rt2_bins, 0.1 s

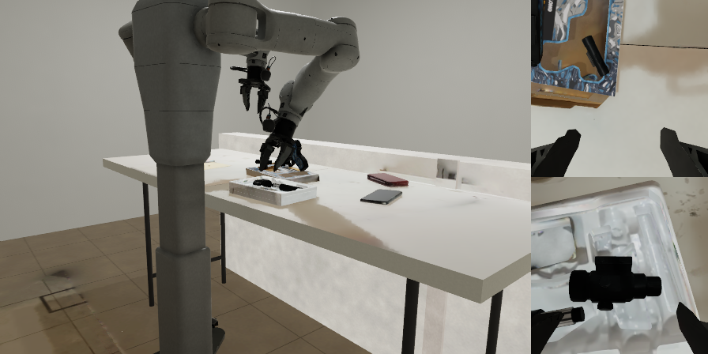R 274 -52 72, -49 3 -87, 23 97 -9, 81. L 458 204 251, -22 -13 -97, -97 11 21, 57. Camera -651 -938 282, 71 69 -18, 70 -72 0

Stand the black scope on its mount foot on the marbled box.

0 127 129 127 128 128 128 2 128 128 128 128 128 128 74
